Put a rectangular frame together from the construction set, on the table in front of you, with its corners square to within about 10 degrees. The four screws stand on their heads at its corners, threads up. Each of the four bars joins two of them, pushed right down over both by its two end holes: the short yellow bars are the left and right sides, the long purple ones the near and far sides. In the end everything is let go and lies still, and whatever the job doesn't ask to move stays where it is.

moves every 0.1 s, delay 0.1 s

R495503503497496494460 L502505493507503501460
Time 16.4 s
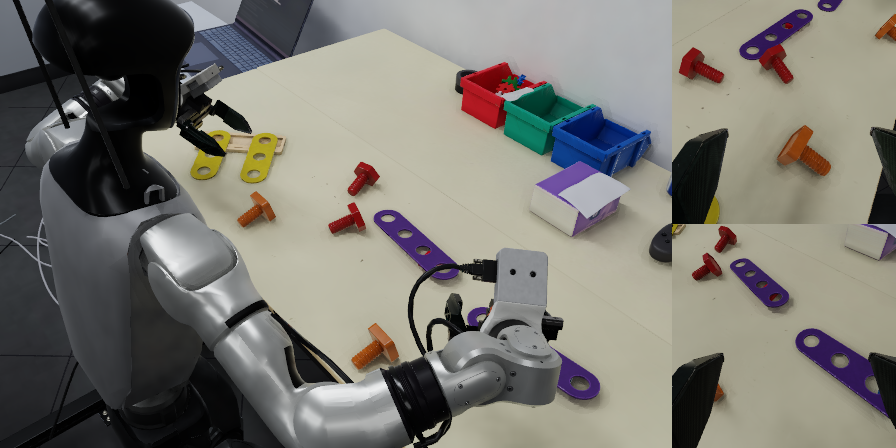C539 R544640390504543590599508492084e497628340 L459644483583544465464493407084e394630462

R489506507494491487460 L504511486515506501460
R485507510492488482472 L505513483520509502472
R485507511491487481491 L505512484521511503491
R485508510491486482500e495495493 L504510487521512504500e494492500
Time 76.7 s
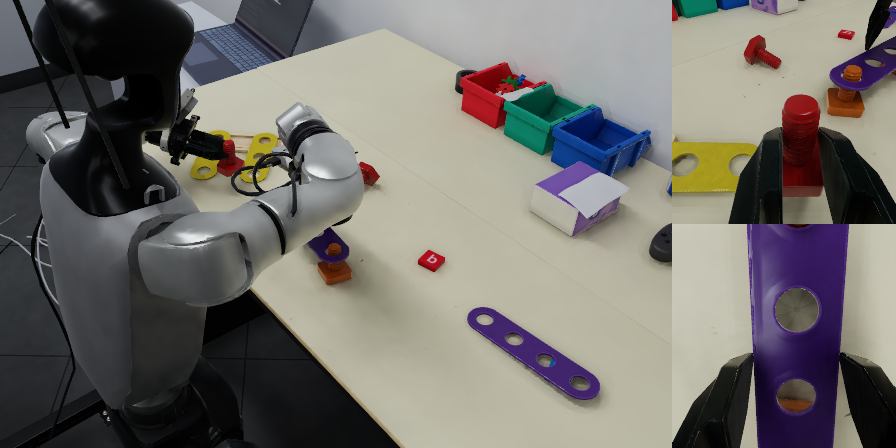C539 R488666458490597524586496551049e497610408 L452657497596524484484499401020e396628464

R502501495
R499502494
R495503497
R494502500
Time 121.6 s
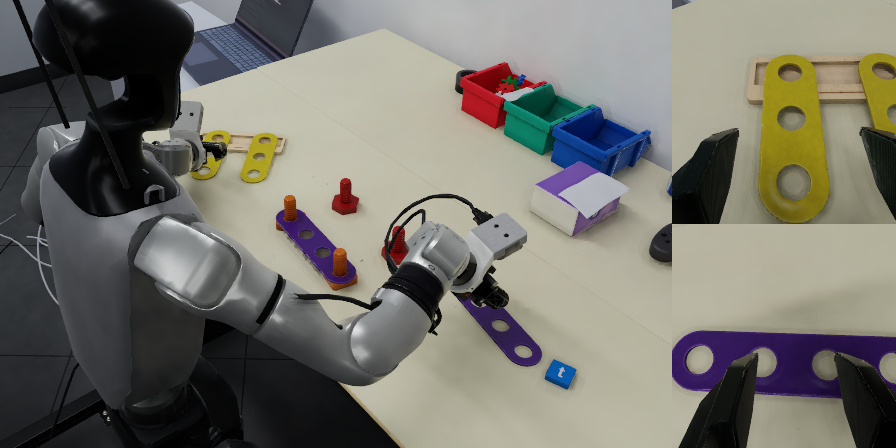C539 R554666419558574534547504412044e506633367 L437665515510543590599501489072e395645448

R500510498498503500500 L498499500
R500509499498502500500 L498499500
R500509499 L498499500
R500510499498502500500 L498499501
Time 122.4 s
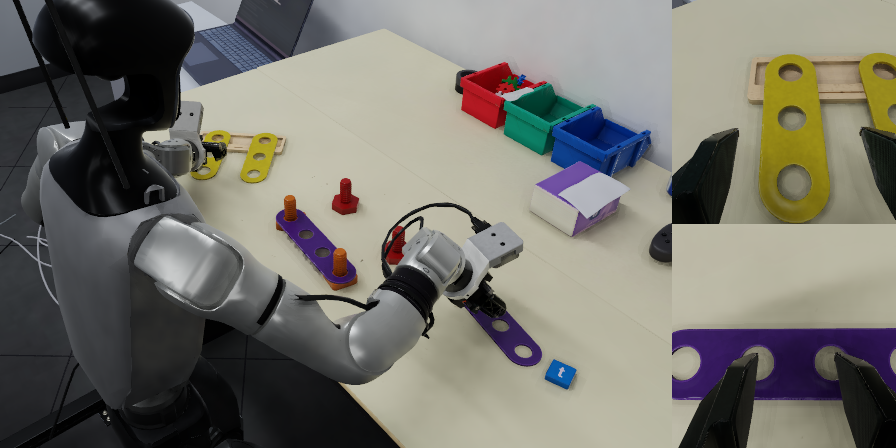C539 R555671419559575529543502410044e505635369 L437665515510543590599501489072e395645448

R499509500 L498500500
R499510499 L498500500
R499510499
R500508499 L498500500
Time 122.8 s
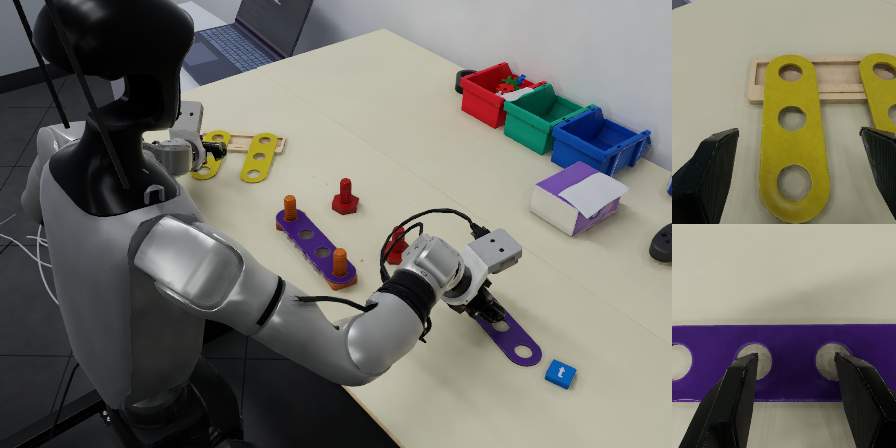C539 R555673419559575529543502410044e505636369 L437665515510543590599501489072e395645448

R499507500 L498500500
R499506500
R499506500
R499506499
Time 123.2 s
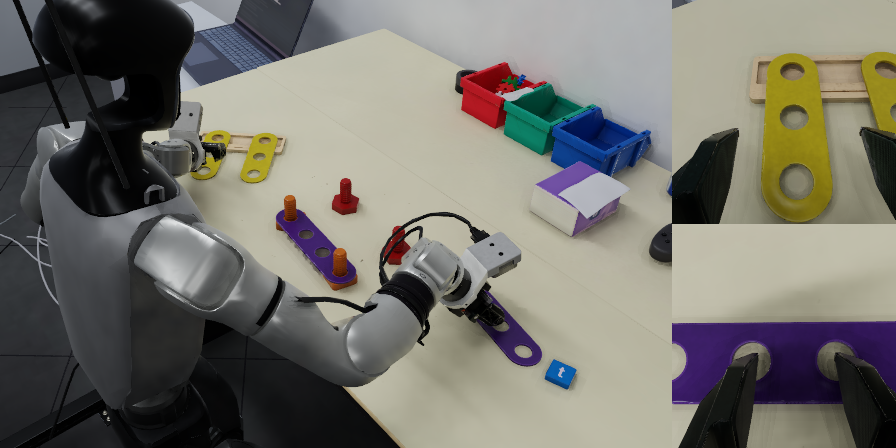C539 R555675419560575529542501409044e504636369 L437666515509544590599501489072e394645448

R499506499
R499506499
R499506499
R499506499
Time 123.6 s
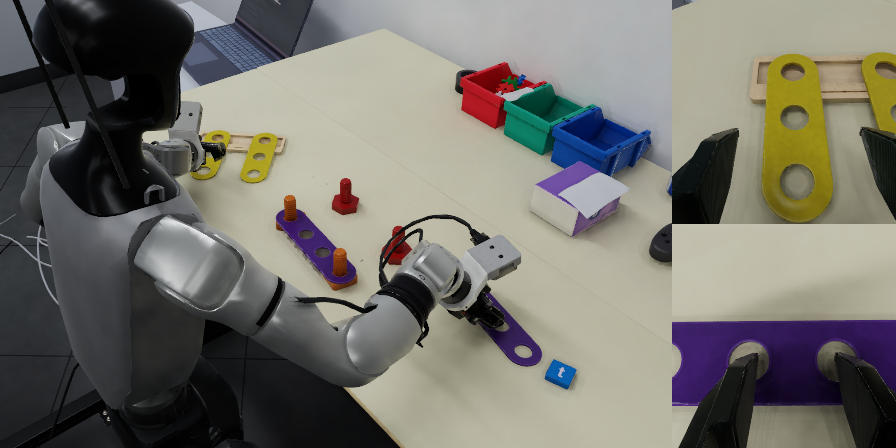C539 R555676419560575529542501409044e504637369 L437666515509543590599501489072e394645448

R499506499
R498507499
R498508499
R497509499
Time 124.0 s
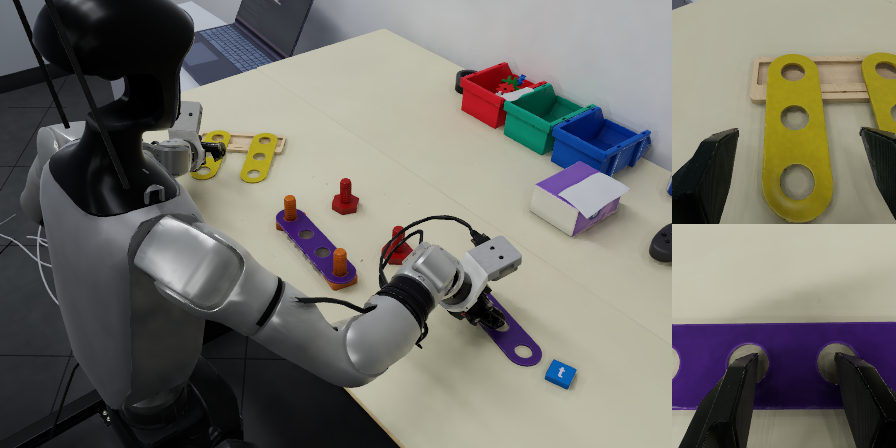C539 R555676419561574530542502409044e504637369 L437665515509543590599501489072e394645448

R497510498
R496511498
R500500500500500500500
R500500500
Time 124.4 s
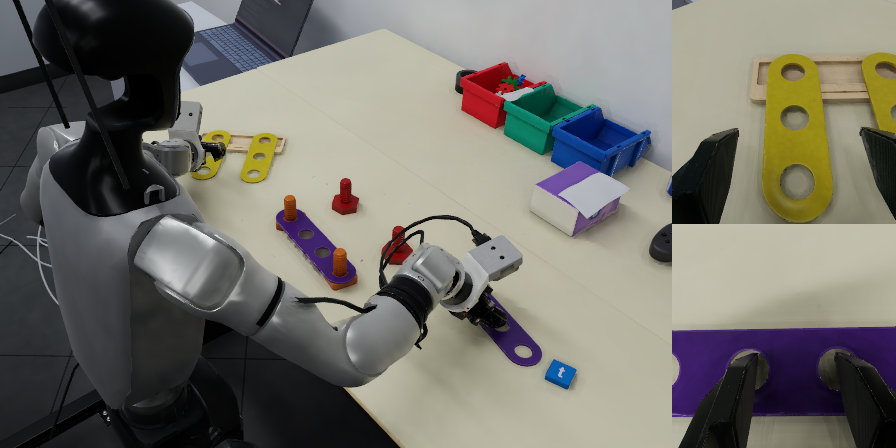C539 R556676419561573530542502409044e504637370 L437665515509543590599501489072e394645448

hold
hold
R497502499
R494503499
R494504499
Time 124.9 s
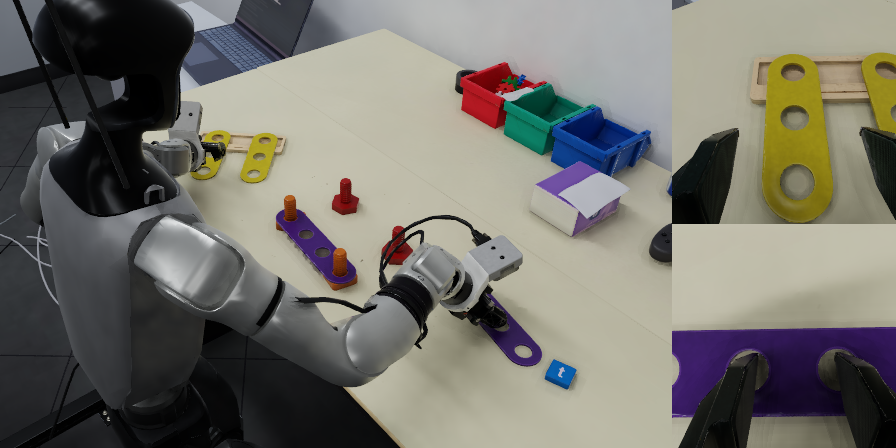C539 R556676419561573530542502409044e504637369 L437665515509543590599501489072e394645448

R494505500
R496506500
R496507499
R496506499500499501494
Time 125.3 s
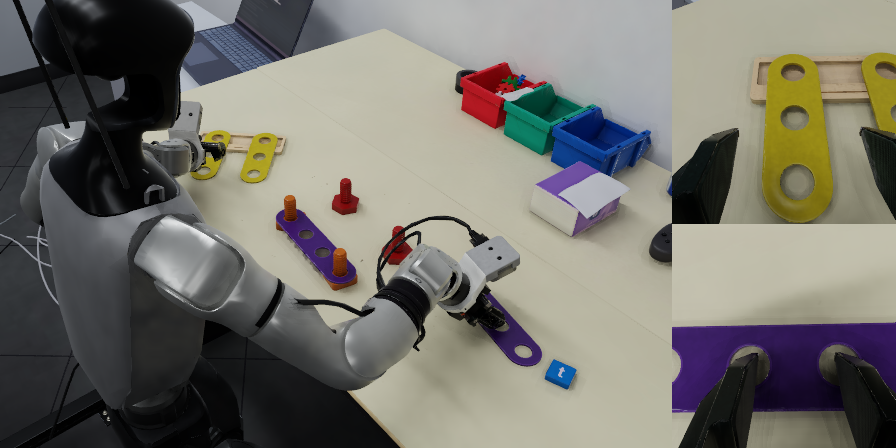C539 R555676419562572530542502409044e504638369 L437665515509543590599501489072e394645448

R496506499499499501494
R495507499499499501489
R495507500499499502489
R495507500499499502489
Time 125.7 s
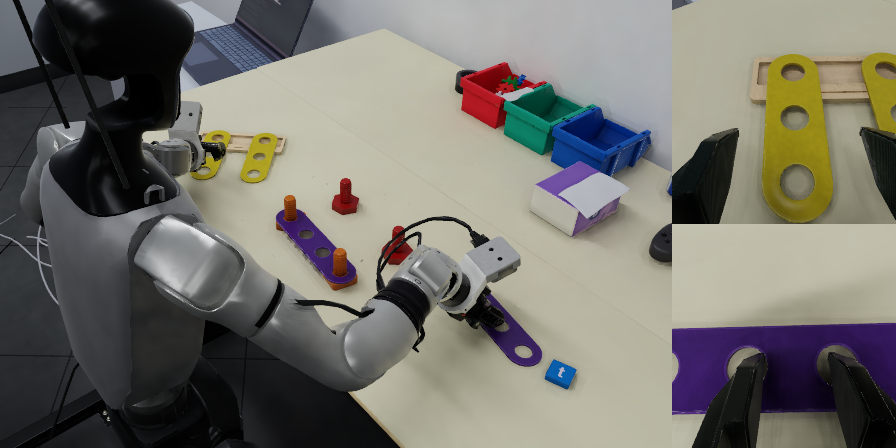C539 R556676419563572530541502409034e503638369 L437665515509543590599501489072e394645448

R495507499499499502489
R495507499499499502489
R495507499499499502494
R495507499499499502494
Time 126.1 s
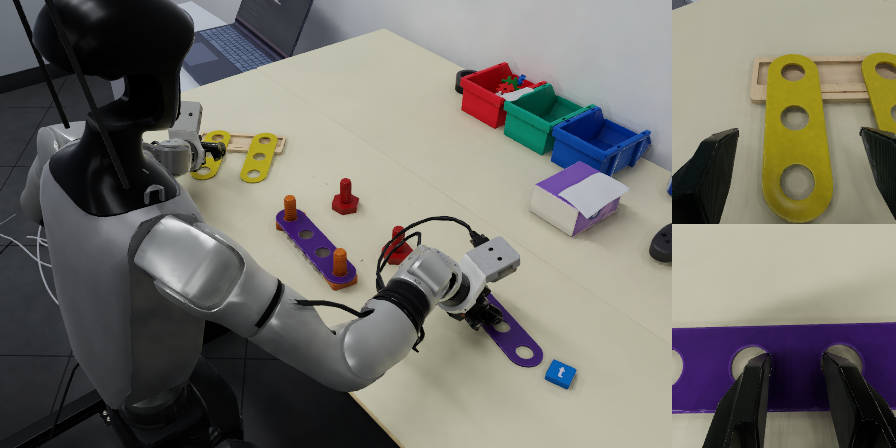C539 R556676419563572530541502409030e503638369 L437665515509543590599501489072e394645448

R495507499499499502494
R495507499499499502504
R496507499
R496507499
R495507499
R495507499
R495507499
R496501499
R496496499
R495485501
R496474503
